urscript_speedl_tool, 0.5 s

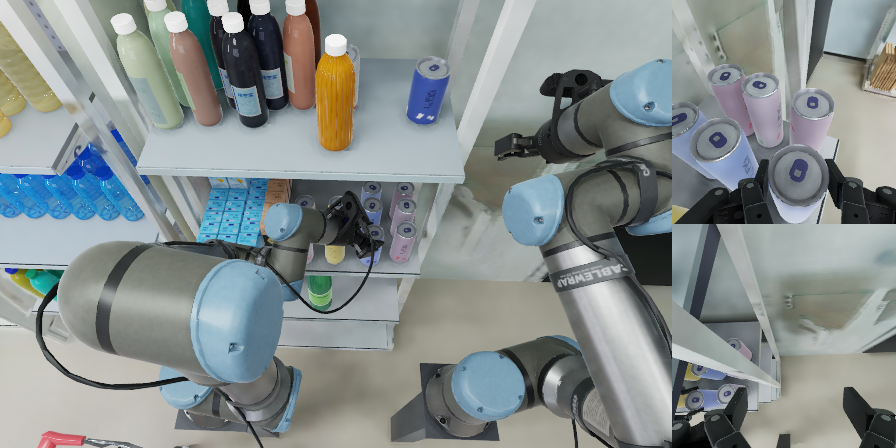R 362 557 501, 1 87 49, 100 2 -5, 88. L 102 849 500, 69 66 29, 39 0 -92, 55. Camera 983, 1 85 53, 100 -1 0

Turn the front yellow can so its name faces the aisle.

speedl(in_tool([0.000, 0.000, 0.000, 0.00, 0.00, 0.00]), a=5) # right
rq_move(0) # right
speedl(in_tool([0.019, -0.002, -0.086, 0.57, -0.12, -0.53]), a=5) # left
rq_move(51) # left
